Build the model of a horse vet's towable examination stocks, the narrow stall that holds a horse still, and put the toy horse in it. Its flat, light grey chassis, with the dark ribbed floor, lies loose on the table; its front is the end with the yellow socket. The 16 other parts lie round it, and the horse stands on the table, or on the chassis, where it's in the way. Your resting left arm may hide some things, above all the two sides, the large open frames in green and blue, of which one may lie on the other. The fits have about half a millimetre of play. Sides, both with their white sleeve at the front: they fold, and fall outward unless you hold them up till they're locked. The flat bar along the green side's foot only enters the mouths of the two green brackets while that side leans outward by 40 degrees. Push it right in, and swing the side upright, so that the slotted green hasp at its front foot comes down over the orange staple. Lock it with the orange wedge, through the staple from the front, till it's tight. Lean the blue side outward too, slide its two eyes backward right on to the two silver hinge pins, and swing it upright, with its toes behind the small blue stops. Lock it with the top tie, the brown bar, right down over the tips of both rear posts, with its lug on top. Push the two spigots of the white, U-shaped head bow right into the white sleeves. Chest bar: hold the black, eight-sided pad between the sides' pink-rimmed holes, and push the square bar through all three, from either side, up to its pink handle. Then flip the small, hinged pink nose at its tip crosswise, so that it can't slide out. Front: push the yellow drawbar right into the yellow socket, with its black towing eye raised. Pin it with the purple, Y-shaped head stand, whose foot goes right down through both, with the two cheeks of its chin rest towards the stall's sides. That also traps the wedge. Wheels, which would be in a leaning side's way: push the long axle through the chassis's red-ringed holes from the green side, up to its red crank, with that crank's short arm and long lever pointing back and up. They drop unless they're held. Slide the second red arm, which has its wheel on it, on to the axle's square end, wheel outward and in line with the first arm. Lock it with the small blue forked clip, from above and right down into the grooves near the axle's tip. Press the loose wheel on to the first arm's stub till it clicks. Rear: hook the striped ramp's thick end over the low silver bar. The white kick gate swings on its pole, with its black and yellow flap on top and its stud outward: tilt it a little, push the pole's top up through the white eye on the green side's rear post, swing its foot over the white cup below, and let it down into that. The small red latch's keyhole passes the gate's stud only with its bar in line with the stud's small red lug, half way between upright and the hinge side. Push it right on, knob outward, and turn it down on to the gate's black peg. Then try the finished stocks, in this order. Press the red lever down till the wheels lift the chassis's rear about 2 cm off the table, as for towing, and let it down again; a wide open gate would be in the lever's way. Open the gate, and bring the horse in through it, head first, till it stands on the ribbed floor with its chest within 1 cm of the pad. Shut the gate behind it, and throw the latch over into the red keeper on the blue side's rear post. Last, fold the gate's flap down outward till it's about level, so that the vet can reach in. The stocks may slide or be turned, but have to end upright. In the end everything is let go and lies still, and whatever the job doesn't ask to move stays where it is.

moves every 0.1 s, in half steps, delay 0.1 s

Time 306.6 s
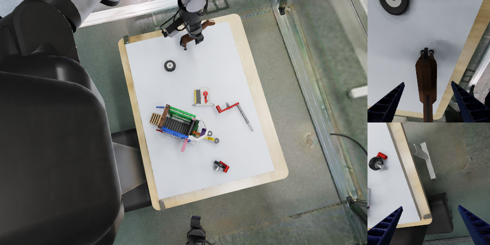C581 R511714190520596520495521402103e487596132 L507733383500600499453501588091e456622360

L502446484503506497500
L510448461503508493500
L514472417502518486500
L516494388504526480500
L514506365504528480500
